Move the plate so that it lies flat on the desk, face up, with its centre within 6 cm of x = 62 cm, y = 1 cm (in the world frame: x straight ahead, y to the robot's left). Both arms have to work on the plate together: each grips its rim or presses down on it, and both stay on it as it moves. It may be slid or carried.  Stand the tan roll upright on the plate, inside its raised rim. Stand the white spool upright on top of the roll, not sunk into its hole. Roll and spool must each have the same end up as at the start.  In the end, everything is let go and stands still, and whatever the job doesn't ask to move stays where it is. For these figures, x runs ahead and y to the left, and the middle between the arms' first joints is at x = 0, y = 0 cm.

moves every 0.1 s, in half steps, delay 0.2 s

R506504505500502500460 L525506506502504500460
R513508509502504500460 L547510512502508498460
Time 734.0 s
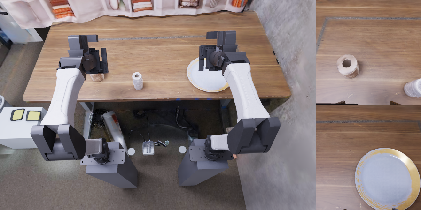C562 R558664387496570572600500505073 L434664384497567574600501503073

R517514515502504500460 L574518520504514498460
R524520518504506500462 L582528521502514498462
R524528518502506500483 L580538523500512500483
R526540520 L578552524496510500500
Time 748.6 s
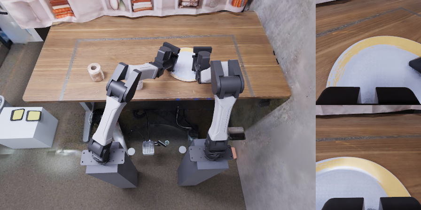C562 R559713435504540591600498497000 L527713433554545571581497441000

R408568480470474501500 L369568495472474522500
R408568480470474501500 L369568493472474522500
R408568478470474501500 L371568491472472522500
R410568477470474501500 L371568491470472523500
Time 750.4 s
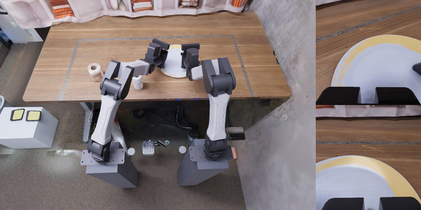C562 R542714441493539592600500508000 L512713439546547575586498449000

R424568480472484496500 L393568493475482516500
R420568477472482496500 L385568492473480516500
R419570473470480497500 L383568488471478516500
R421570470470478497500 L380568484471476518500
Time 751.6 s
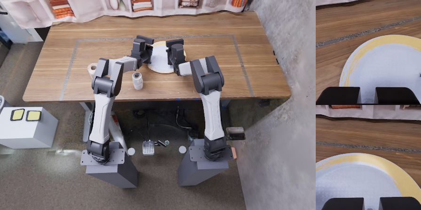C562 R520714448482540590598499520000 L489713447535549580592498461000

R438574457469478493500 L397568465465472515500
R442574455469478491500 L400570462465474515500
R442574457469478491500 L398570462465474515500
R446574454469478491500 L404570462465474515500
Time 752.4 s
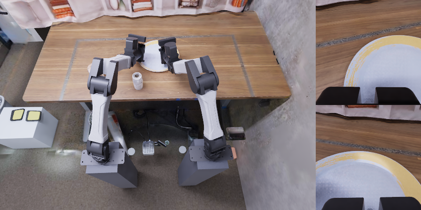C562 R509714450475541588596500527000 L478712449528551581595498469000

R452576454471480490500 L408572460465474513500
R454574454471480490500 L410572459465476513500
R460576451471482490500 L418572459465476513500
R466576451471482490500 L424572456465478513500
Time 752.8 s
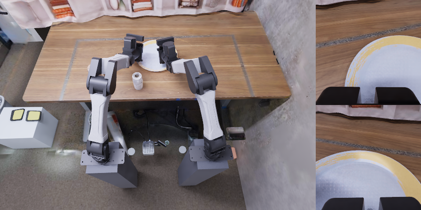C562 R507714450473542587596500529000 L475712450526552581596498471000

R468574451471484490500 L426572456467478513500
R470574450471484490500 L428572456467480513500
R470576450471484490500 L428572456467480513500
R470574450471484490500 L428572456467480513500
R470574452471484490500 L428572456467480513500
R470574450471484490500 L428572456467480513500
R470574450471484492500 L428572456467480513500
R470576450473484492500 L428572456467480513500
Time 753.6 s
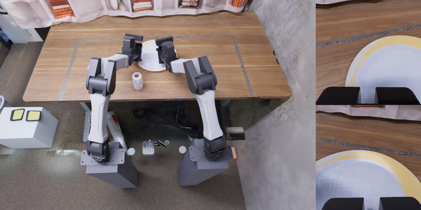C562 R506714450473542587595500530000 L474712450525552581596498472000

R470576450473484492500 L428572456467480513500
R470576452473484492500 L428572456467480513500
R470574450473484492500 L428572456467480513500
R470574450473484492500 L428572456467480513500
R470574452473484492500 L428572456467480513500
R470576450473484492500 L428572456467480513500
R470574452473484492500 L428572456467480513500
R470574452473484492500 L428572456467480513500
R470576450473484492500 L428572456467480513500
R470574450473484492500 L428572456467480513500
R470574452473484492500 L428572456467480513500
R470574452473484492500 L428572456467480513500
R470574452473484492500 L428572456467480513500
R470574450473484492500 L428572456467480513500
R470574450473484492500 L428572456467480513500
R477550464479488494500 L445548468477484510500
R484524475488492497500 L462522479487488507500
R489502485494494501500 L477498490497494506500
R494478497502498502500 L494474502504498504500
R492446501508498503500 L495440506512498501500
R488414505515498507500 L493408513520496498500
R489408507517498507500 L491402515522496498500
R489402509519498506500 L491398517524496498500
R489378511523498508500 L492376519528496496500
R487354511527498510500 L492360519530496495500
R489356511527498510500 L491370517528496496500
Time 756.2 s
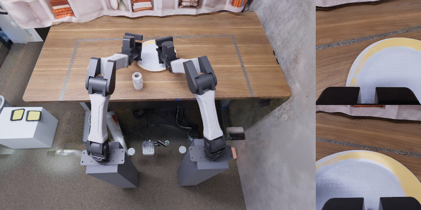C562 R506714450473542587595500530000 L474710450525551582596498472000

R485344493525494510500 L476358500524494498500
R484342473521492508500 L460350483518492498500
R478360448519488506540 L441364463512488499540
R472380432517484507540 L427380448510486501540
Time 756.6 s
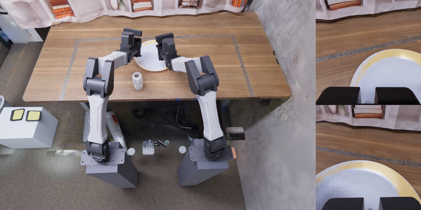C562 R505705450472538588595500530000 L474701450526546585596498472000

R472402426514482505540 L417408443506484501540
R474418426515482507540 L412438437502482502540
R476418430519482506527 L416452433500482502528
R476410434523482508515 L422456430500482502516
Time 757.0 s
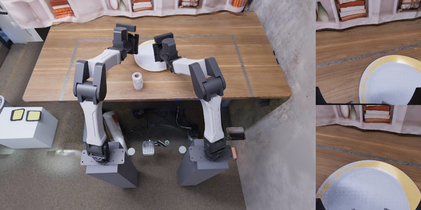C562 R502698439466538586593501536052 L467688443523544587597498475052

R473396438527482510500 L428452430502478502500
R471388440529482512500 L430446430506474501500
R471386442529482512500 L432448427508472501500
R471390440529482512500 L432454425510470501500
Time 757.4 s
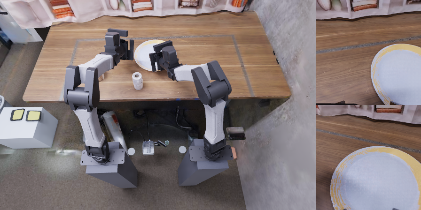C562 R500701425460542581590502543074 L457689432517549585598499481073

R473396438527480512500 L432460425510466499500
R475402438527480512500 L434462429512464499500
R475408438525482512500 L430462436516466497500
R473410436525482512500 L427460440518466497500
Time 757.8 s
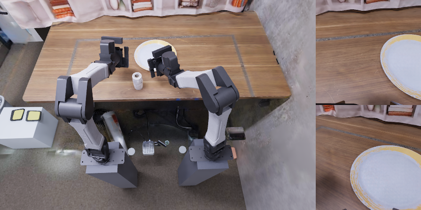C562 R497697413453540579586503550074 L450689418507552585600501491073

R473412436525482510500 L423458446518466497500
R470414434525482512500 L418456453520470498500
R471418436523484512500 L416456457522472498500
R471422438523484512500 L416462457520476498500
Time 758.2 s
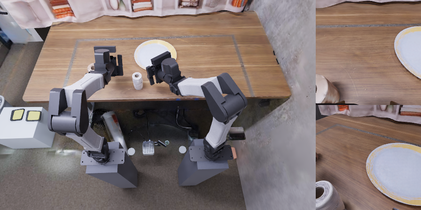C562 R495695400446539575582503557074 L442691406497554584600502502073

R469436442523486512500 L417470465520478498500
R470446450521488512500 L426476476520484498500
R473450460521492512500 L434480483520488498500
R478448472521494512500 L449478490518494500500
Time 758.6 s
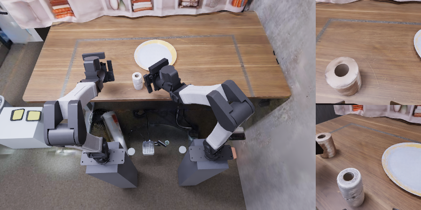C562 R490694388439538570576503565074 L429692397487553584599502514073

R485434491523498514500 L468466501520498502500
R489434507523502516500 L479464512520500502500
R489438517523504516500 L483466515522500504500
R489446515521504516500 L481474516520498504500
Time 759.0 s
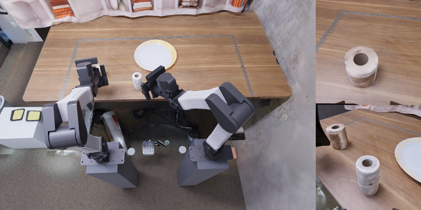C562 R487698381436539566572503569074 L422697393484554583598501519073

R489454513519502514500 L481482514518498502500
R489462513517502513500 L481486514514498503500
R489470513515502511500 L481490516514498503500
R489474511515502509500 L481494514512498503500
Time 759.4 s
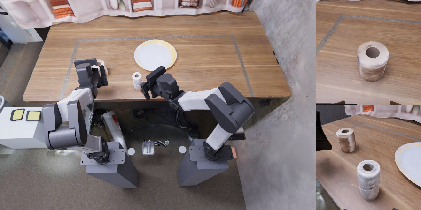C562 R486697381435535567572503569074 L421697394484551585598500519073

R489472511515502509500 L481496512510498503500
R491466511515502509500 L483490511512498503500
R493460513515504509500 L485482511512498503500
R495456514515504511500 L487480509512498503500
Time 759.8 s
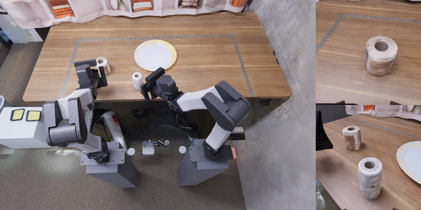C562 R486699381434535567572503570074 L420699394484550585598500519073

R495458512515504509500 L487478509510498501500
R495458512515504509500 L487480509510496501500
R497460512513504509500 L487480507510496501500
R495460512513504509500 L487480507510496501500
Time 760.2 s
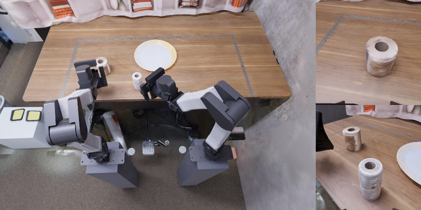C562 R485699381434534567572503570074 L420699395484550585598500518073

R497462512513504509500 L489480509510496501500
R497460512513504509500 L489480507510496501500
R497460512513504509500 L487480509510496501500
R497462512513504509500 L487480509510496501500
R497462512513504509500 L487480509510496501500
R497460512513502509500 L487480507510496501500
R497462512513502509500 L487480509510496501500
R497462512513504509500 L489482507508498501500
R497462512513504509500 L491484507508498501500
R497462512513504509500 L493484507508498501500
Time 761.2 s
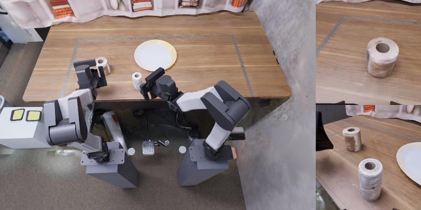C562 R485699381434534567572503570074 L419699395484549586598500519073

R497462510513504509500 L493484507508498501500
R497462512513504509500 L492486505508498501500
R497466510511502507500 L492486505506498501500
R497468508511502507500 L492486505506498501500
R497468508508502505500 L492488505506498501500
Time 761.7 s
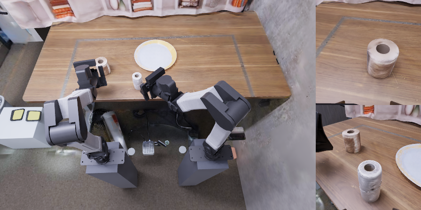C562 R485698382434533568572502569074 L419698395483548586598500519073

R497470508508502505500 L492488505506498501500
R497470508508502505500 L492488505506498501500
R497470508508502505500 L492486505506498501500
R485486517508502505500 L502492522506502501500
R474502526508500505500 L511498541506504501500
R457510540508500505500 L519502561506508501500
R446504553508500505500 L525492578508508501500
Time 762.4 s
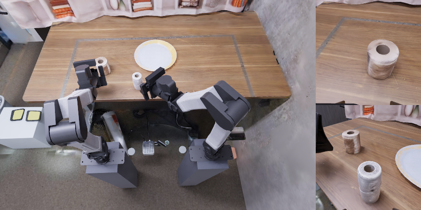C562 R485699382434532568572502569074 L419699396483548586598500519073

R433474568513500511500 L522474594514508503500
R428454576517500513500 L515466601518508502500
R434452572517502513500 L502470600518504502500
R445460561513502511500 L496476593514502503500
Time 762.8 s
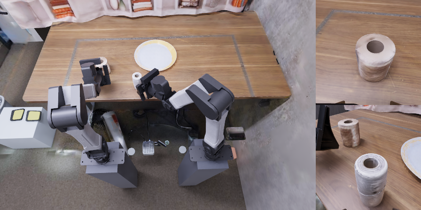C562 R479707388435536567572502569074 L422705404487552584599500515073

R463468541511500507500 L498474570512502501500
R476472526508500505500 L499470564512502501500
R485472515506500505500 L499468560512502501500
R487472513506500505500 L499470562512502501500
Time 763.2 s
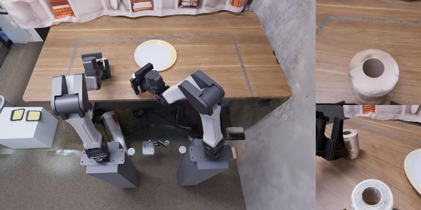C562 R472705395434532568572502569074 L422707413488551585599500514073

R487472515506500505500 L499474554510502501500
R487472515506500503500 L500474548508502501500
R487472515506500503500 L502474544508502501500
R487472513506500503500 L501474540508502501500
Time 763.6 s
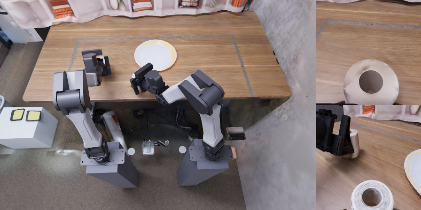C562 R472705395434531568572502569074 L421707420488549586599500514073

R489474513506500503500 L501478536506502501500
R489476513506500503500 L501482534
R489476513506500503500 L501482534
R489476513506500503500 L502482528
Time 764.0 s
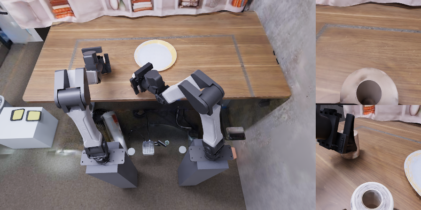C562 R472705396434531568572502569074 L420706424488548587599500514073

R489476513506500503500 L504482522
R489476513506500503500 L503484516
R491478511506500503500 L503484516
R495486506 L503484516
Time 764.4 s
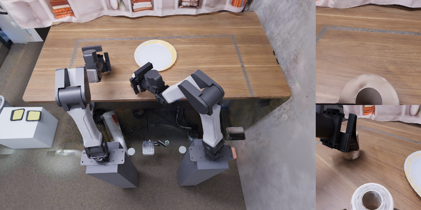C562 R471704396434530568572502569074 L420706426488547587599500514073

R498492502 L503484516
R498494502 L503484516
R498494502 L503484516
R498494502 L505488512
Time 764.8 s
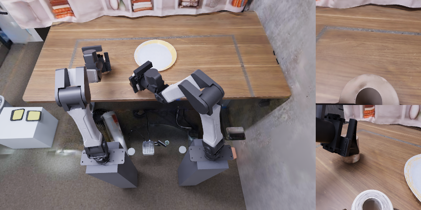C562 R470703397433529569572502569074 L420706426488547587599500514073

R498494502 L504496504
R498494502 L506504498
R498494502 L506506496
R498494502 L506506498
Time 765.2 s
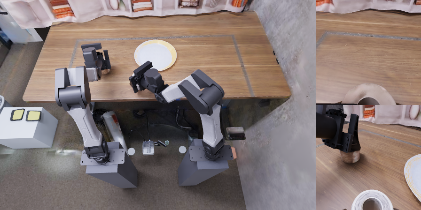C562 R470703397433529569572502569074 L420703428488545589599500514073

R500494502 L506506498
R500494502 L506506498
R500496502 L506504498
R500496502 L506506498
